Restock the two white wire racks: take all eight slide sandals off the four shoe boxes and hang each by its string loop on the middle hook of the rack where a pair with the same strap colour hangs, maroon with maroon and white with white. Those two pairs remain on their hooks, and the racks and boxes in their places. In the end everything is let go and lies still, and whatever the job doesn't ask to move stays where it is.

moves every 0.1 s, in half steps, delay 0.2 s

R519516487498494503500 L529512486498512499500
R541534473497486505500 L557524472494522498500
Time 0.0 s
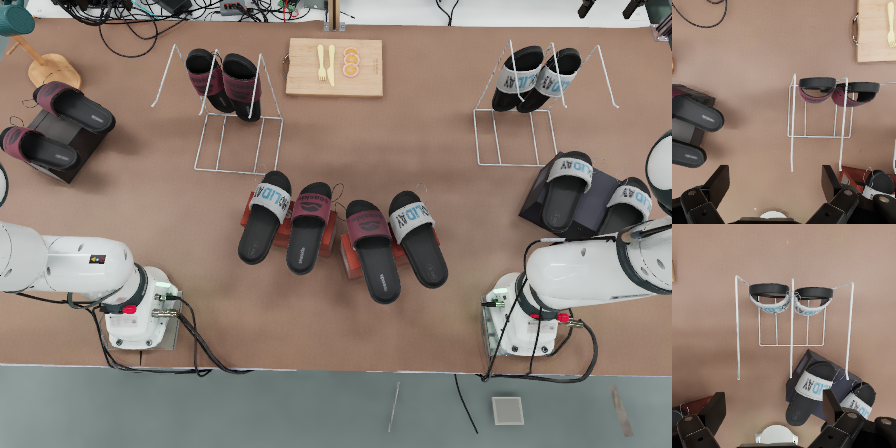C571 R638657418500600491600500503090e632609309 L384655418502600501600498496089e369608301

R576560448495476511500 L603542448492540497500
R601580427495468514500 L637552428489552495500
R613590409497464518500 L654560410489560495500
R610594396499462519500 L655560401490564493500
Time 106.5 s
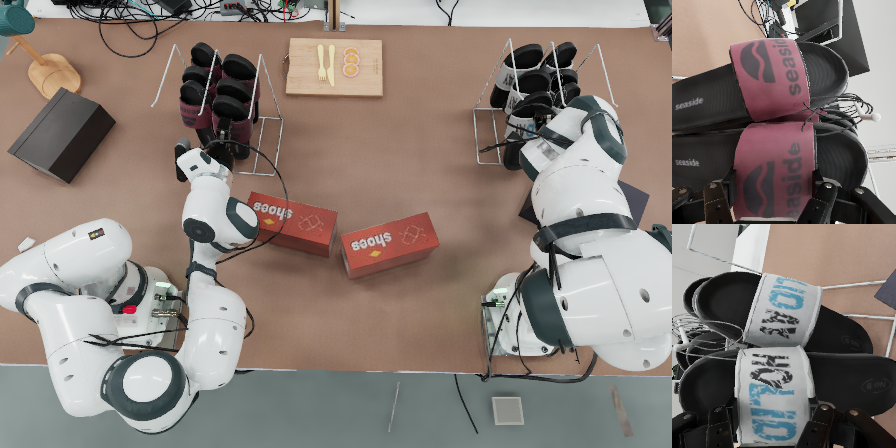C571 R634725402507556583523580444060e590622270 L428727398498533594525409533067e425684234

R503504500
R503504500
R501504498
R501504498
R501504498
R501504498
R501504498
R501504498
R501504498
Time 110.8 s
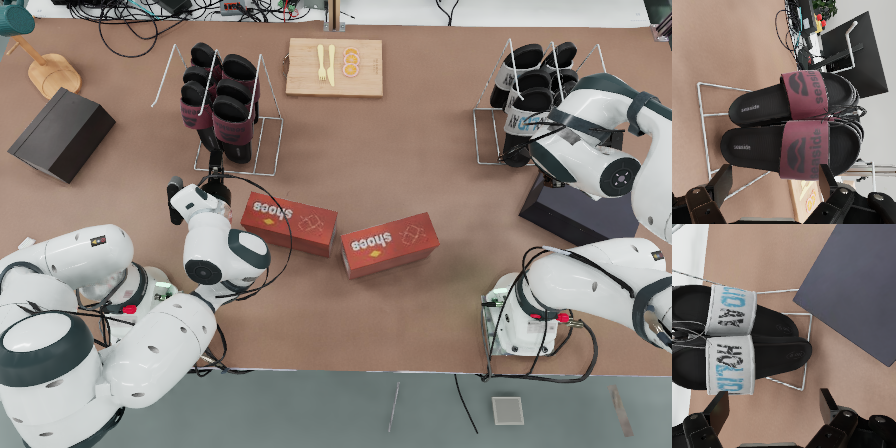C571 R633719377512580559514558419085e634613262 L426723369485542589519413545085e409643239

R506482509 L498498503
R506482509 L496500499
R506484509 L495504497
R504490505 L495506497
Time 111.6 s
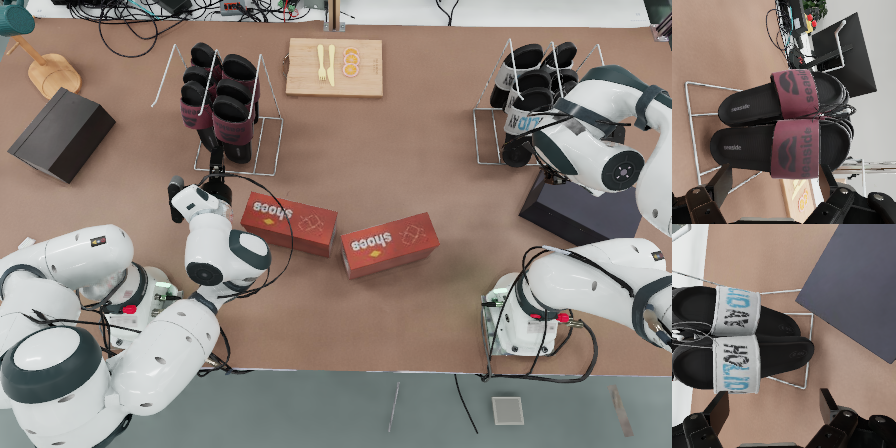C571 R633717378513580559513557419085e634613263 L427722370486538591520411540085e410647236

L495506497
L495506497
L495506497
L498506496
L498504496
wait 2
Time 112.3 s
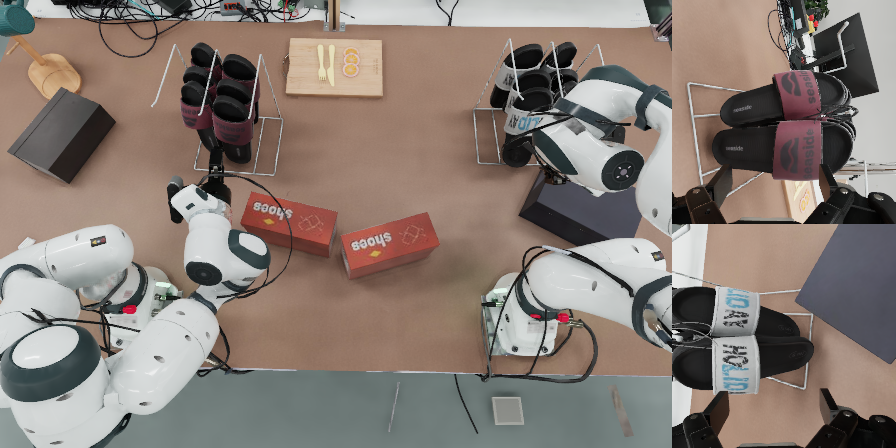C571 R633717378513580558513557419085e634613263 L426722370486539591520411541085e410647237

hold
hold
L502496501
L502496501
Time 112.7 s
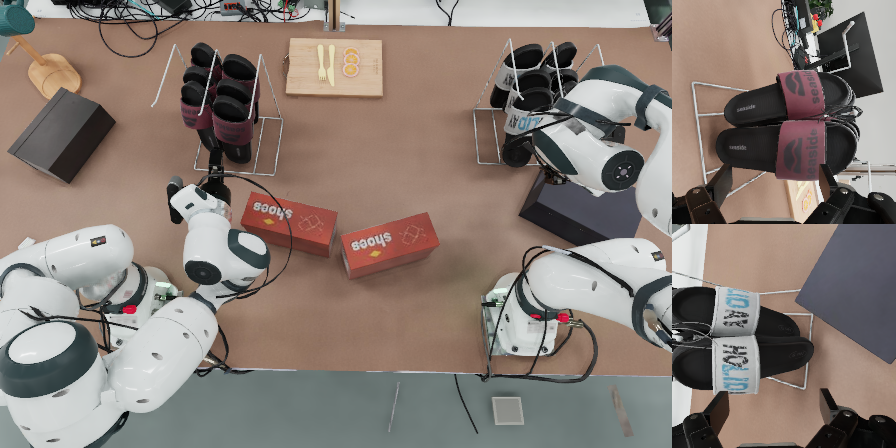C571 R633717378513580558513557419085e634613263 L426723369486541590519412543085e409645237

L502496501
L502496501
L502496501
L502496501
L500496503
L500496503
L502496501
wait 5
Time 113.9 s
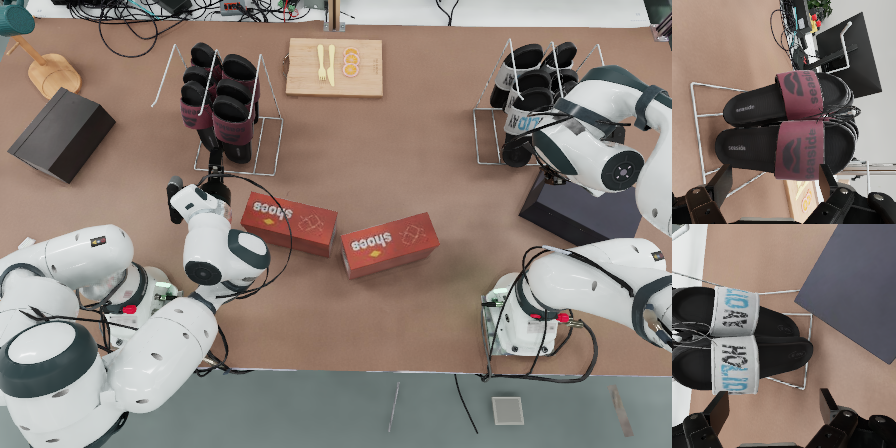C571 R633717378513580558513557419085e634613263 L426723369486540590520412543085e409645237

hold
hold
hold
hold
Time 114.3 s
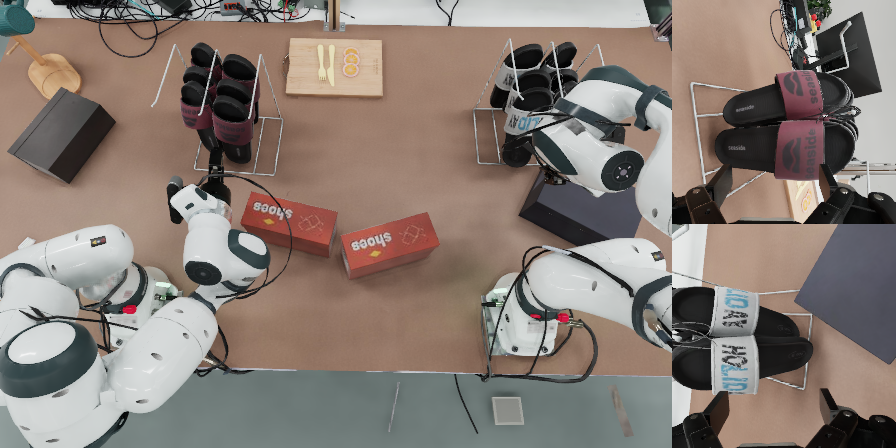C571 R633717378513580558513557419085e634613263 L426723369486540590520412543085e409645237

done
